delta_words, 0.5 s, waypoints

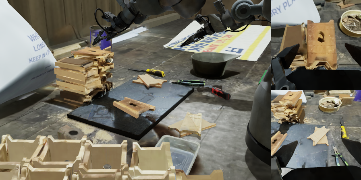R 225 303 1304, -76 56 32, 39 -1 92, 101. L -163 291 1271, -65 64 40, 52 0 86, 101. Camera 551, 0 38 92, 100 0 0

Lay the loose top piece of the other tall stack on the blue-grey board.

L left 32 down 57 away 21 tipaway 0 open 1
